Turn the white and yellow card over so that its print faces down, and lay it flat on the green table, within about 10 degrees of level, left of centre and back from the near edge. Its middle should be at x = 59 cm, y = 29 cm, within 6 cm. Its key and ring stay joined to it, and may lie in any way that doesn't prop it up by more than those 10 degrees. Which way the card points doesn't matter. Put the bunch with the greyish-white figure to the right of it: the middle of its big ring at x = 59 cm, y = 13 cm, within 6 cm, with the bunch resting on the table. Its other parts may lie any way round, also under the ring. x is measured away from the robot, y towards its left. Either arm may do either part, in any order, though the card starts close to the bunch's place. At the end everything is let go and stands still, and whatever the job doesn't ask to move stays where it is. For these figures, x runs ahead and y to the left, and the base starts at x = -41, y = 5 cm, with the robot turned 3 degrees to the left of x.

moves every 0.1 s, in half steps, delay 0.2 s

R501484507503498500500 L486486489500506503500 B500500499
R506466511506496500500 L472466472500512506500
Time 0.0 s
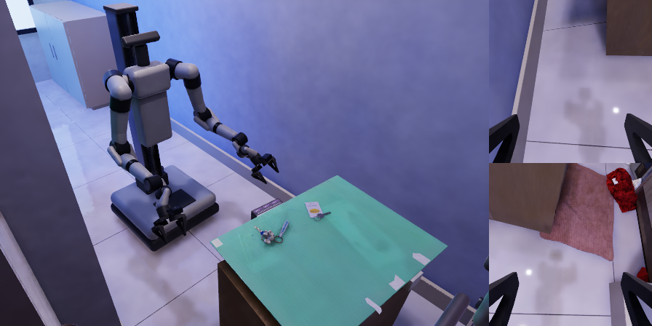C534 R430763498542565436430478432089e355710590 L536761601564564458432523431090e443710676

R510440521510490501500 L449444449501520510500
R510426527513486504500 L432430435502526513500
R510414527513486504500 L430418431500528511500
R510418527514486503500 L436414434500528511500
R513412527513486501500 L433418434502528513500
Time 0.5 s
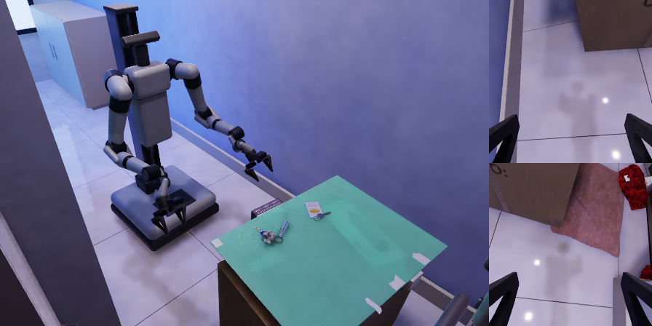C534 R431750505544572447437483424089e352708587 L523750591552570451420519443090e446708677

R512412525513486501500 L429416433502528513500
R510410524511488503500 L430414434500528511500
R510408521511488503500 L430414434500530511500
R513408524513486501500 L430416434500530511500
R510408521513486501500 L430414434500528511500
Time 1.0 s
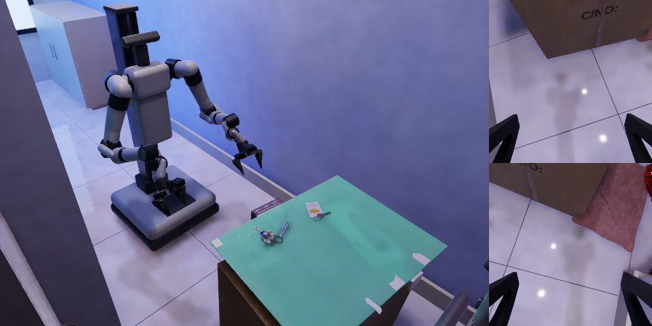C534 R434731514547580463448492415089e350702579 L506732576530576443407509464090e454702673

R510408524511488503500 L427412434502528513500
R510408524511488503500 L422412431500530514500
R504438504504494501500 L453442454499518507500
R493476485 L483476483500506503500
R494502492 L493504501
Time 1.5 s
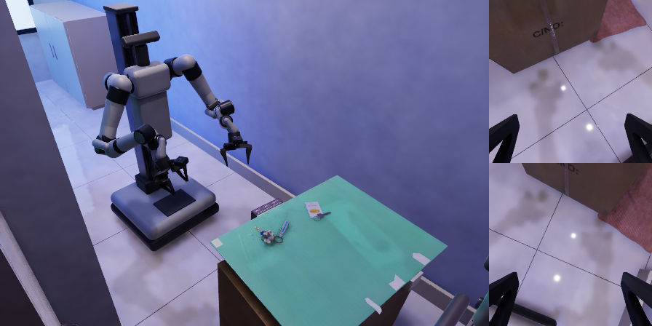C534 R437710521550584478458500409089e351692569 L491713562511578438401501484090e461693664

R497506497 L493504501
L493500499
L493500499
L493502499
L496500499
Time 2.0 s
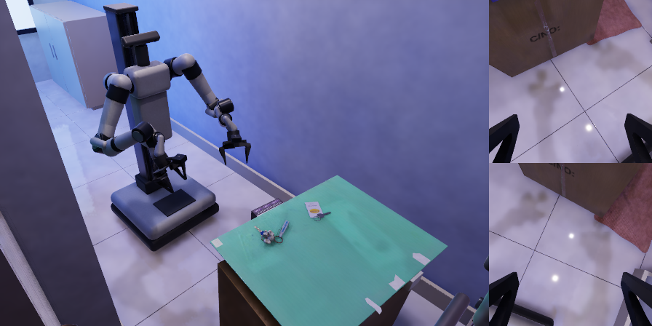C534 R436711520549584477458500409089e350690567 L491713562510579439401501484090e462692663

L497500500
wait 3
B505501500
B510502500
B514503500
B518504500
B519505500
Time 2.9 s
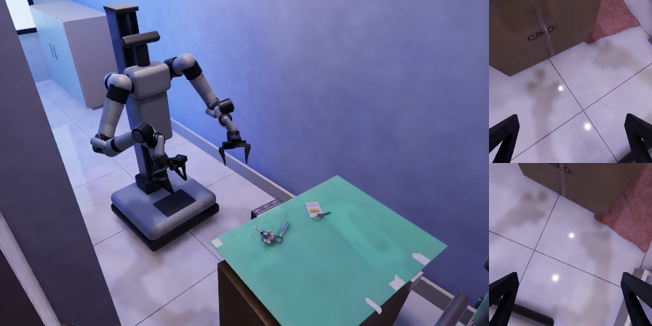C534 R437711519549584477457501410089e352690566 L492713561509579439401500485090e464692661

B519505500
B519505500
B519505500
B518505500
B519505500
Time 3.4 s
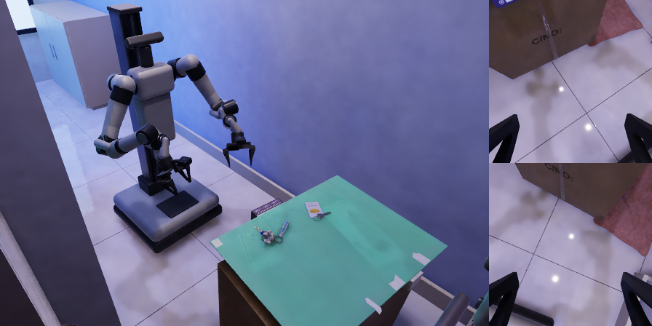C534 R442711516549584477457501410089e356690563 L497713558509579439401500485090e468692658

B519505500
B519505500
B519505500
B519505500
B518505500
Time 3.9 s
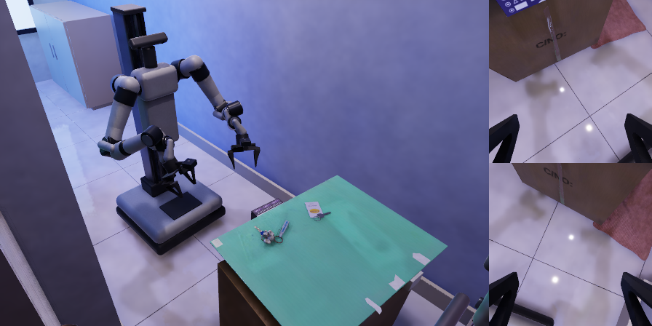C534 R447711513549584477457501410089e361690560 L502713555509579439401500485090e473692655

B518505500
B518505500
B519504500
B519504500
B519504500
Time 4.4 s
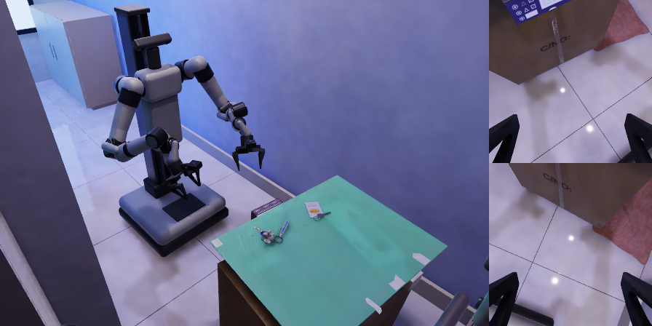C534 R452711510549584477457501410089e366690557 L507713552509579439401500485090e478692652

B519505500
B519505500
B519505500
B519505500
B519505500
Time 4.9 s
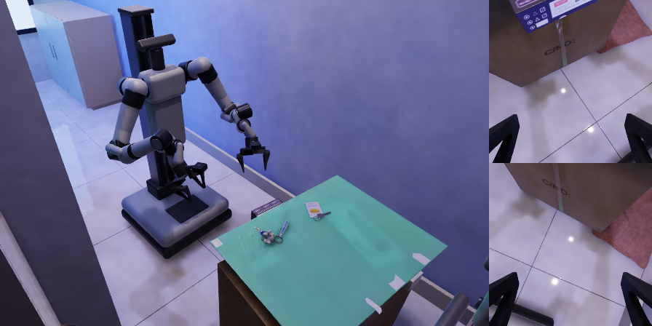C534 R457711506549584477457501410089e372690553 L512713548509579439401500485090e483692649

B519505500
B519505500
B519505500
B518505500
B518505500
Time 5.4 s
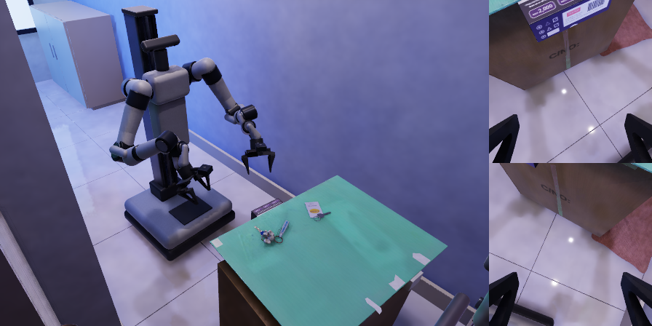C534 R462711503549584477457501410089e377690550 L517713545509579439401500485090e489692646

B518505500
B519505500
B519505500
B519505500
B519505500
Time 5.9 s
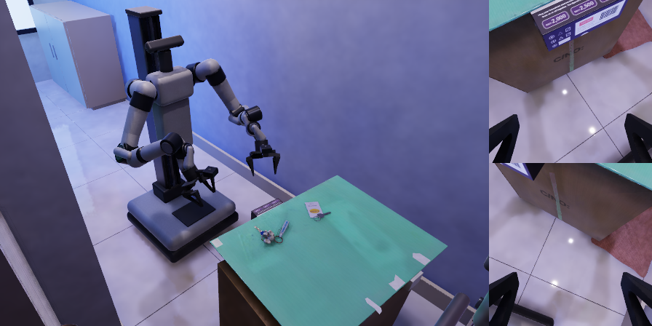C534 R467711500549584477457501410089e382690547 L522713542509579439401500485090e494692642

B519505500
B519505500
B519505500
B519504500
B519504500
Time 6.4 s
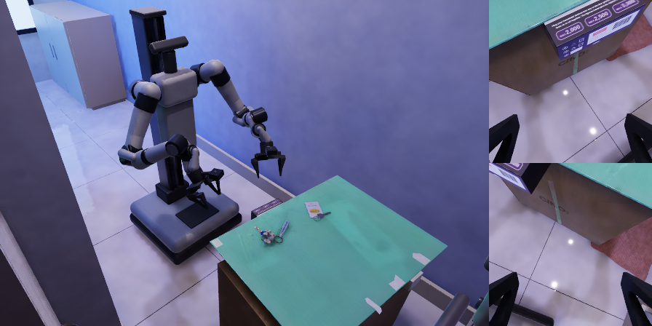C534 R473711497549584477457501410089e387690543 L527713538509579439401500485090e499692639

B518504500
B518505500
B518505500
B519505500
B519505500
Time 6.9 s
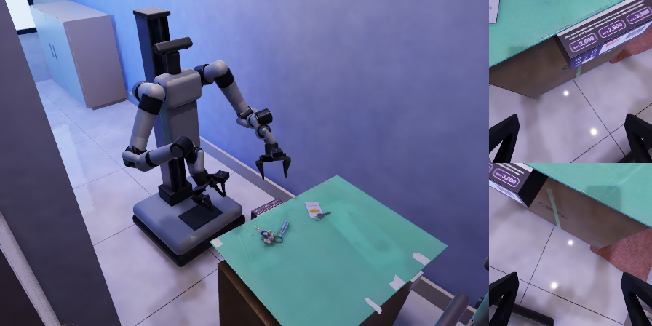C534 R477711493549584477457501410089e392690540 L532713535509579439401500485090e504692636

B519505500
B519505500
B519505500
B519505500
B519505500
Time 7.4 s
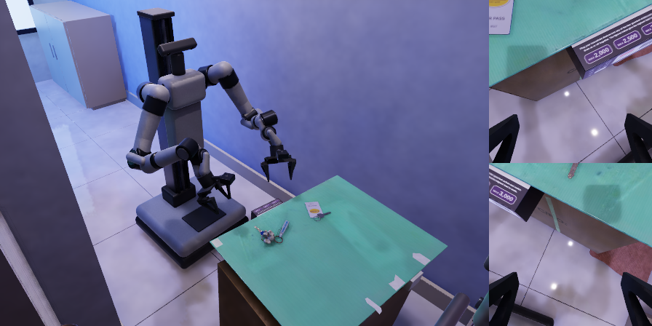C534 R483711490549584477457501410089e397690537 L537713532509579439401500485090e509692633

B519505500
B519505500
B519505500
B519505500
B518505500
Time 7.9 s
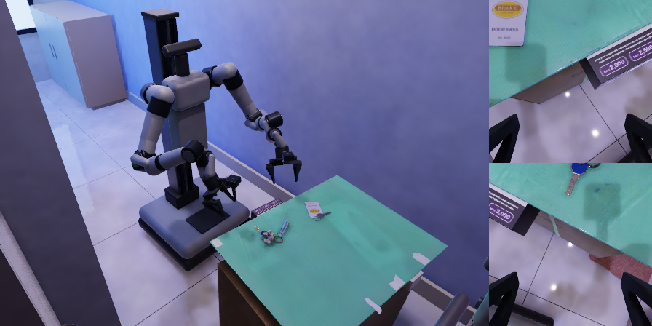C534 R488711487549584477457501410089e402690534 L543713529509579439401500485090e514692629

B518505500
B518505500
B519505500
B519505500
B519504500
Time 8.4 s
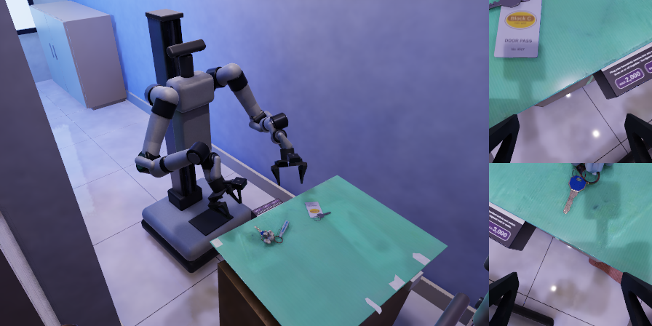C534 R493711484549584477457501410089e407690531 L548713526509579439401500485090e519692626

B519504500
B519504500
B519505500
B519505500
B519505500
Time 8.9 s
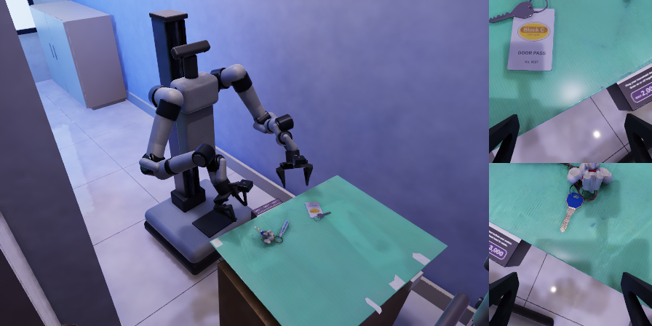C534 R498711480549584477457501410089e412690527 L553713522509579439401500485090e524692623

B519505500
B519505500
B519505500
B518505500
B518505500
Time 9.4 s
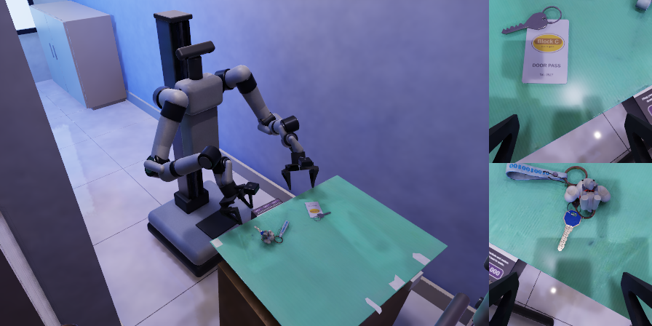C534 R503711477549584477457501410089e417690524 L558713519509579439401500485090e529692620

B518505500
B519505500
B519505500
B519505500
B519505500
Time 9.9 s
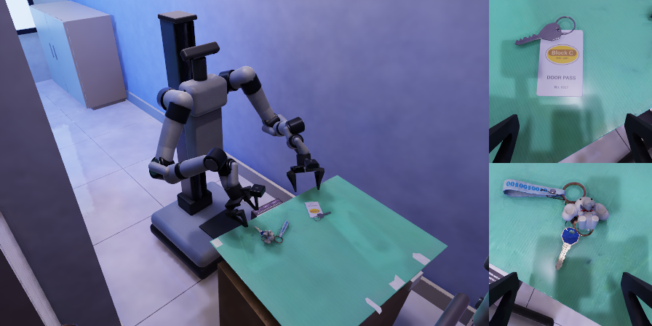C534 R508711474549584477457501410089e422690521 L563713516509579439401500485090e534692616

B519505500
B514504500
B509503500
hold
hold
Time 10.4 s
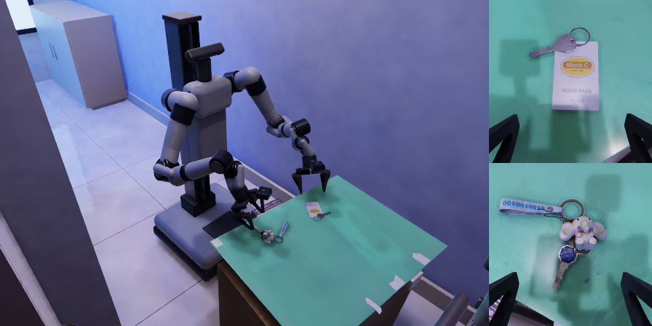C534 R513711471549584477457501410089e427690518 L567713513509579439401500485090e539692614

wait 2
R503502497 L500502497
R506504494 L499504493
R507508493500498500500 L500506489
R511504491 L498506484
R507502490499496499500 L500504486
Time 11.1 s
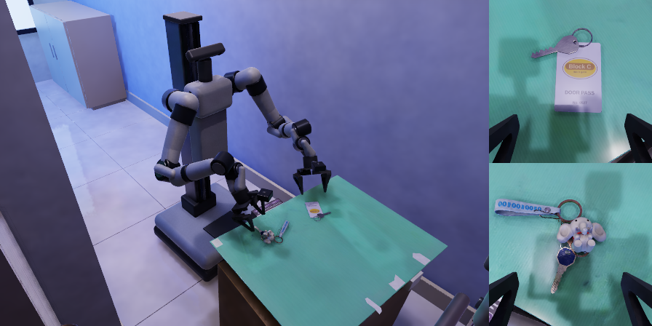C534 R513713471549584478458501409089e427689517 L567714512509580440401499485090e539691613

R508502489 L501502484
R508504489500496500500 L501504484e508490500
R507504490 L503504486497502497500e510488501
R507502490 L501502487
R508504489499496499500e491474486 L506508491
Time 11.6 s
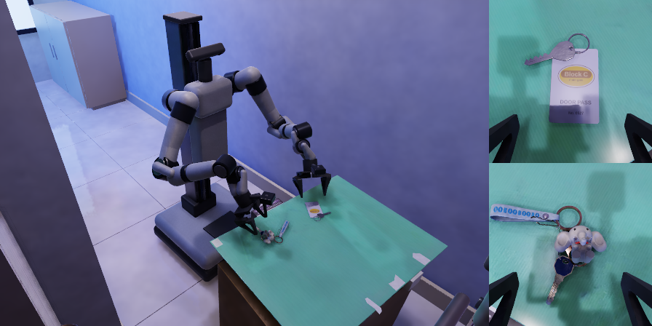C534 R515714468549585479460501408089e426685515 L567715509508579439401499486090e539691611

R508506491e490472485 L503508489
R506502489 L501504484
R508500489497498500500 L500502483
R510502493 L500502486e507486496
R508506491 L500504486e510486496
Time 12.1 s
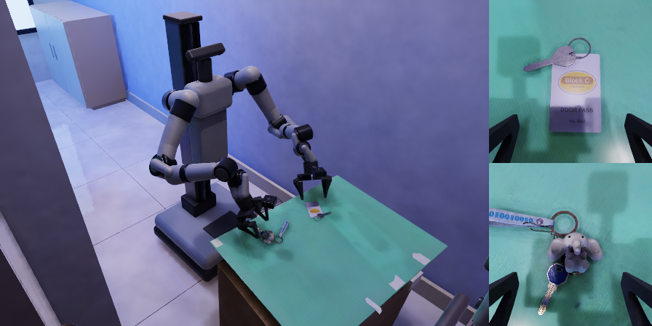C534 R517716466550584480462500408089e425681513 L567717507508579439401499486090e540689610

R510506490501498499500e497476489 L503504486
R508506494e496474487 L506506489
R506502491499498499500 L501506487
R507502487 L498504484
R508506494 L500502486499502499500
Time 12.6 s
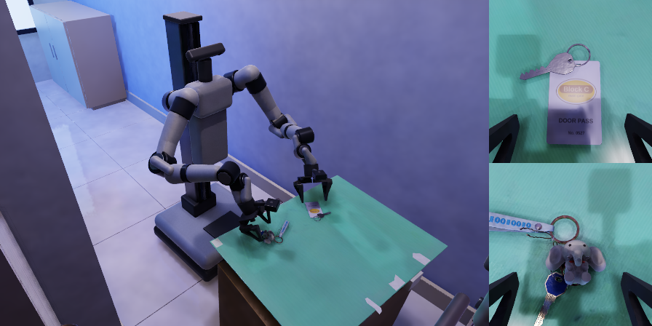C534 R519718464550584481463501407089e425678511 L567718505508579439401499486090e541687609

R508508497 L501504487
R511508497 L501504484
R511508497 L498504484
R513508498 L498506484e507488496
R514508500 L501506487e508486497
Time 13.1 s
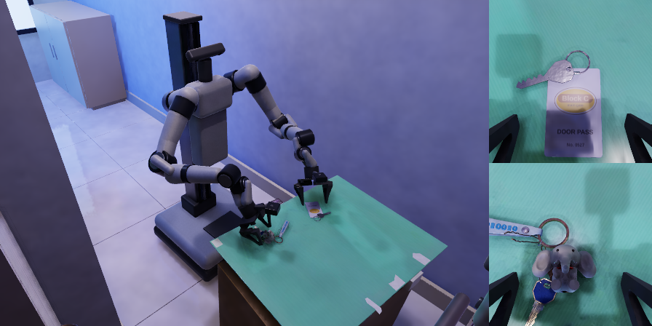C534 R519721462549585480463500407089e426676510 L567719502508579439401499486090e541686607

R511506500e504490496 L503506491
R513506501e504490496 L507510496
R511506497 L504514493
R508506494 L501512493
R506504500 L501510493
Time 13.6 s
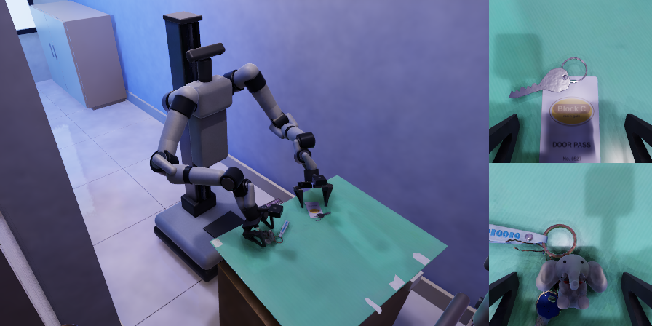C534 R521723462550584481463500407089e428676510 L567721500507579439401499487090e541685606

R507498501 L500508494
R506498500 L501512496
R506498500 L501514499
R504498501 L501516499
R503498503 L499516499
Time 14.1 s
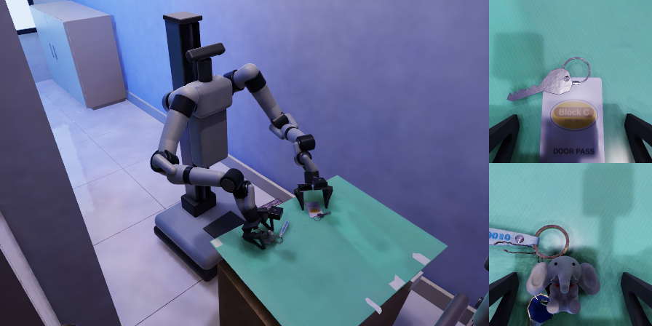C534 R521724462550584480463500407089e428675510 L568723500508579439401500486090e541685606

L500518500
R500500500 L500500500
L500500500
hold
hold
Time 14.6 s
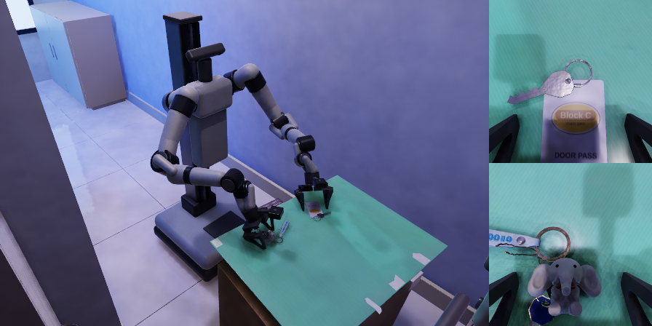C534 R522724462550584480463500407089e428676510 L568723499508578438401500486090e541685606

L500504500
L500506500
L500504500
L501504501
L500504503
L500504503
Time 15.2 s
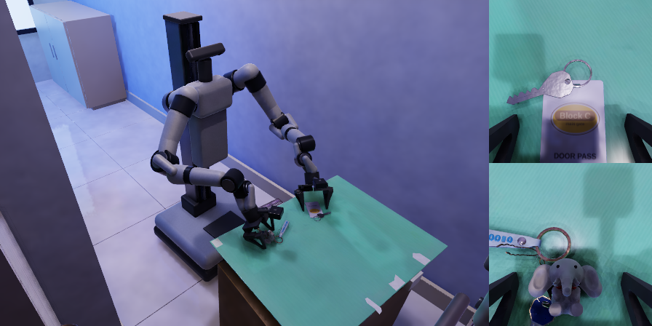C534 R522724462550584480463500407089e428676510 L568723499508578438401500487090e541685605

hold
R500500500500500500495 L501502501499500499495
R500500500500500500495 L501502501499500499495
R500500500500500500490 L500502500499500499490
R500500500500500500490 L500502500500500500490
R500500500500500500490 L500502500500500500490
R500500500500500500490 L501502501500500500490
R500500500500500500490 L501502501500500500490
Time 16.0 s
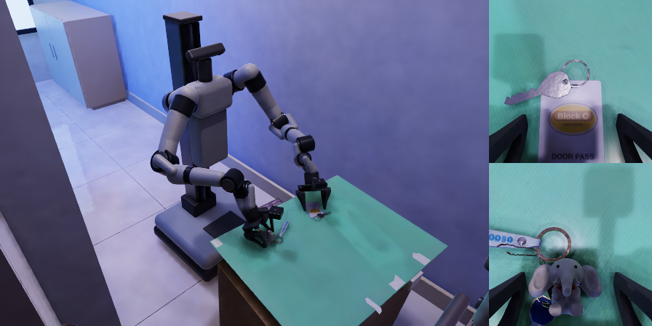C534 R522724462550584480463500407073e428676510 L567723499508578438401500487072e541685606

R500500500500500500490 L503500500500500500490
R500500500500500500490 L503500500500500500490
R500500500500500500490 L503500500500500500490
R500500500500500500490 L503500500500500500490
R500500500500500500495 L501500501500500500490
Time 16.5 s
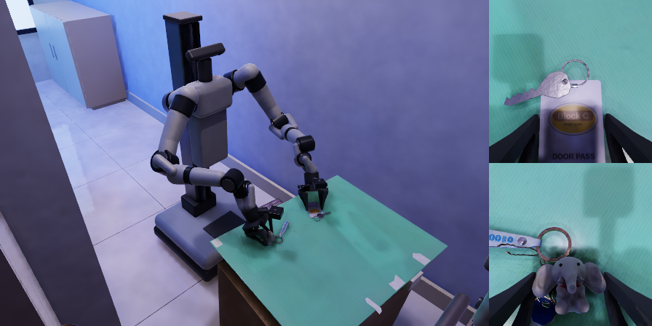C534 R522724462550584480463500407057e428676510 L567723499508578438401499487053e541685606

R500500500500500500495 L501500501500500500495
R500500500500500500495 L501500501500498500495
R501484501500500500505 L500480500497498503495
R501468501 L500460500494498506505
R504442504 L501440507487494518500
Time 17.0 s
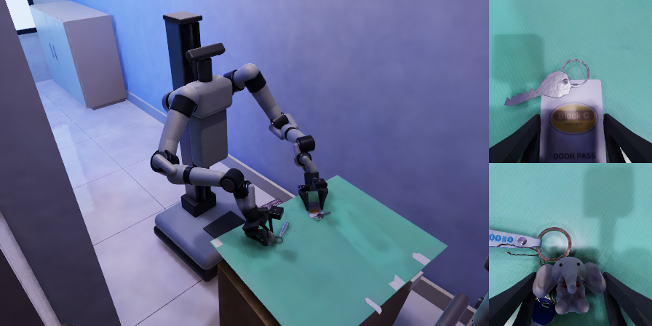C534 R522724462550584480463500407056e428675510 L568723499508578438401500487053e541685606

R507416499 L503428511480492528500
R510408498 L506438520476492533500
R508410500 L500452523478494534500
R510414504 L499458524478492537500
R511414506 L500452520476492536500
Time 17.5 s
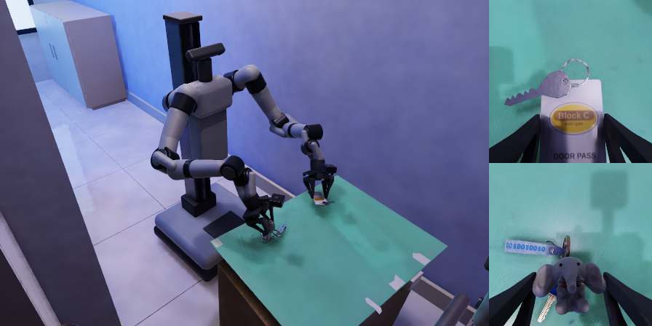C534 R522707463550585481463501407056e431671508 L571709503498569427405476481053e541688609

R526424520 L496452513473494536500e487522510
R539438535e551498502 L493454513473494536500e487520507
R554472553e561520512 L503460514476492533500
R556498555 L504466513476490533500
R537508536 L490476502485498521500
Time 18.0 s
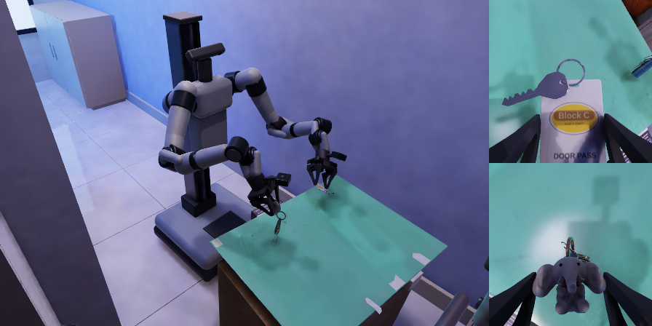C534 R529691468550584479463499407056e438670509 L574700509487551415418446480053e537694612

R529528531 L490480502483496523500e484502504
R529538528 L494474503478494529500e480492514
R536548541 L504474507476490533500
R539546543e531532536 L506474508476490536500
R534546534e530536535 L497468500474490536500
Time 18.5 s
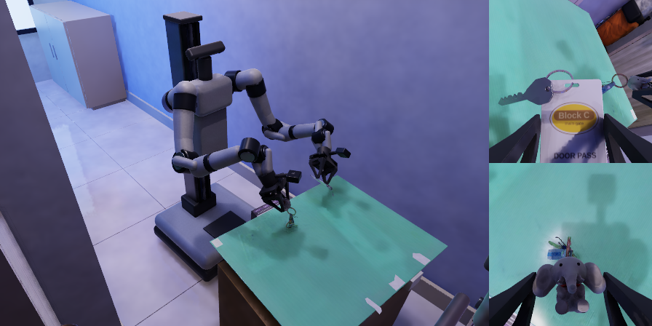C534 R538701478550584480463499407056e448678515 L575696511483531406436424487053e531698611

R536552541 L496476501474492536500
R532552536 L493482504475492534500e469518492
R523552528 L496482504479494530500e476514496
R510550518503502506500e517524528 L500484503485494521500
R499548507501504507500e514524528 L504480501483492520500
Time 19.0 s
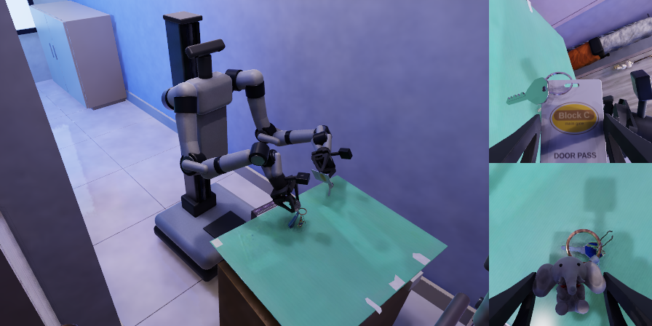C534 R548708487554582481465501406056e453684521 L574692512484510402458409497053e524701609

R493550510503504508500 L503478503482492521500
R496540510503502506500 L503482503483494520500
R504518507 L503484503487496516500e490504499
R509510506 L503482503489496514500e489504500
R506512503e507510515 L503484503487494516500
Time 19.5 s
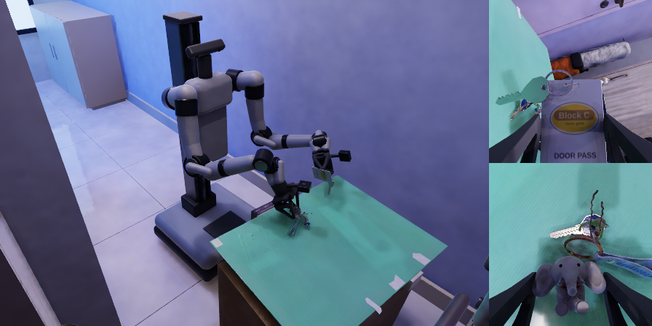C534 R548718488550585481463500407056e455688525 L575690512489497401472404506053e519703607

R504514504e509512517 L501488501486494517500
R504516510 L503486503486494517500
R501508507 L504484504490496513500
L503484503493496507500
L504488501494498503500
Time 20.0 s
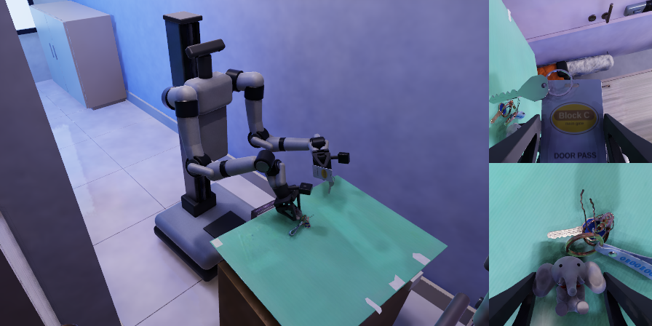C534 R549720489550584480463500407056e456690527 L575689513493489401483402512053e517704606

L503488503e503500506
L504488501
L501488501
L499488499
L499490499
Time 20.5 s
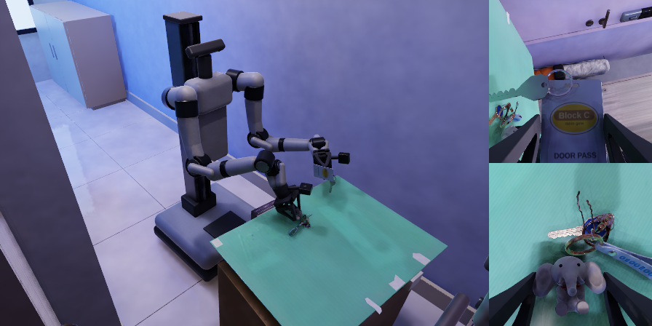C534 R549721489550584480463500407056e456690527 L576689513494488401484402513053e516704606

L499492499
L499494499
L500496500
L500496500
L500496500
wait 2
R501498499500500500531
R500498500500500500531
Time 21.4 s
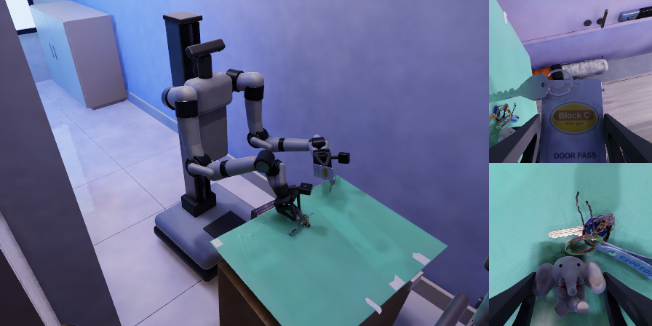C534 R549721489550584480463500407056e456690527 L576689513494487401485402514053e516704606

R501496499500500500522
hold
hold
hold
hold
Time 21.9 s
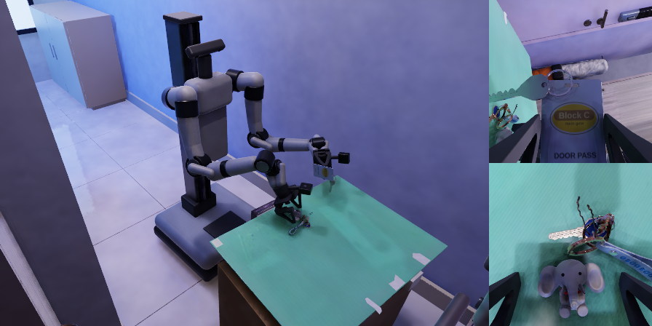C534 R549721489550584480463500407085e456691528 L576689513494487401485402514053e516704606

R489482503503500497500
R480466509507502493500
R479440516518504484500
R479434521527504479500
R497436528528502474500
R509446525528504474500
R514456525529504476500
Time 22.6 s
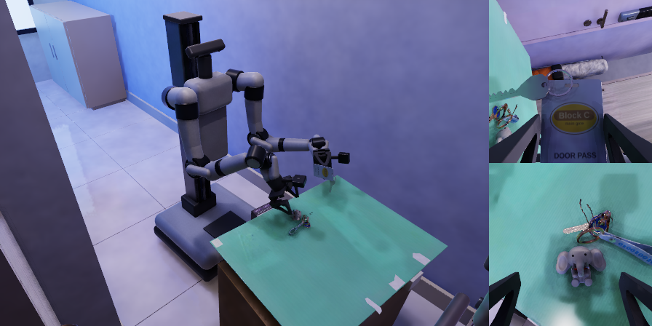C534 R547708493562578492463521410085e455694531 L576688513494487401484402514053e516704606

R514456525531504474500
R514460525531504474500
R513460527531504474500
R514468525531504474500 L500506500
R513476524531504474500 L500506500
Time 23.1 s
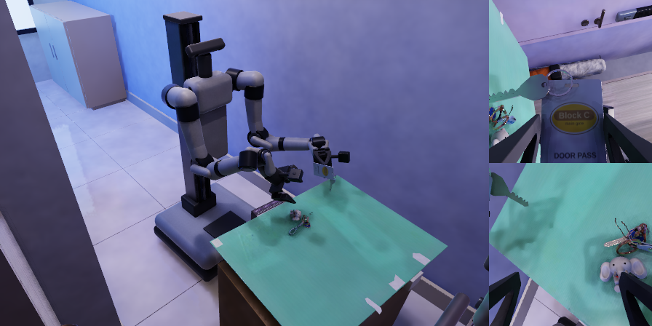C534 R551698499578562509468552421085e460696537 L576687513494486401484402515053e516703606

R513486527531504474500 L500504500
R513488527531504474500
R514488525532504473500
R516486524531504471500
R516488524532504473500e519508549
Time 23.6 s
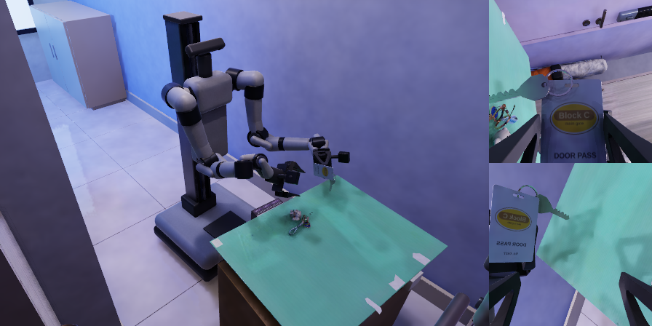C534 R554695505590540519479576439086e464700547 L576688513494487401484402514053e516703606

R514490522532506473500e519506552
R514490523532506473500
R513490524531504474500
R514488525531504474500
R516488524532504473500
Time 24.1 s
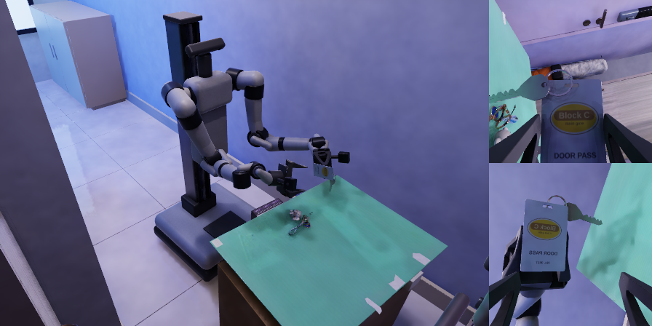C534 R558693510597513522497593462086e466703558 L576688513494487401484402514053e516703606

R526492525531504474500e490508527
R531494522525504480500e487506516
R524494521515500487500
R518496507507500493500
R518496504
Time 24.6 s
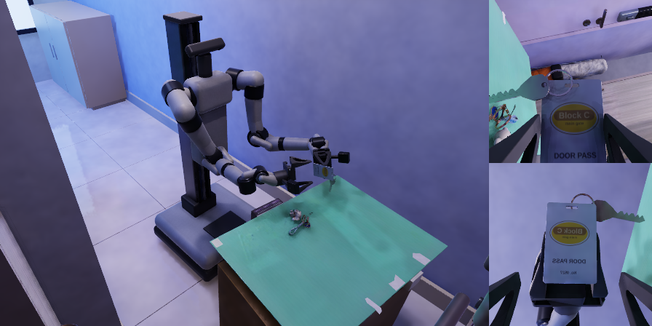C534 R565689516597489520515597483085e467704564 L576688513494487401484402514053e516703606

R520494505
R517492503
R516492501
R514492503
R514492503
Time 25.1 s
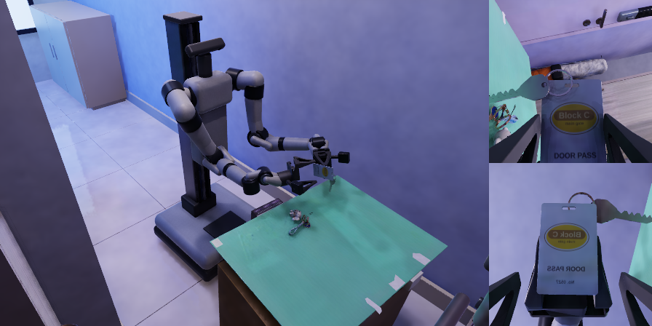C534 R569690517597488520515598485086e467704564 L576688513494487401484402514053e516703606

R514492503e497496492
R508492500e496496490
R503492500
hold
hold
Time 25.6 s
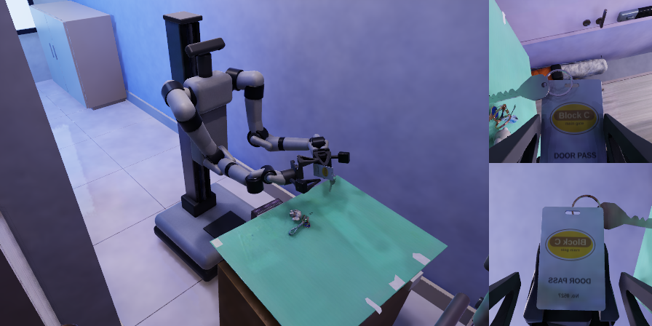C534 R572689518597487520516598485086e468703563 L576688513494487401484402514053e516703606

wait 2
R500498500500500500495
R500498500500500500495
R500498500500500500490
R500498500500500500490
R500498500500500500490
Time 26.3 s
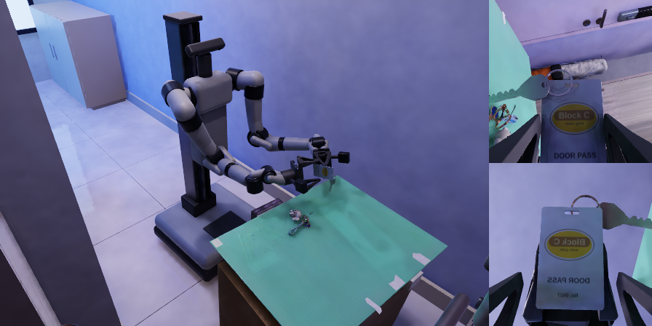C534 R571689518597487520516598485078e467703563 L576688513494487401484402514053e516703606

R500498500500500500490
R500498500500500500490
R500498500500500500490
R500498500500500500490
R500496500500500500490
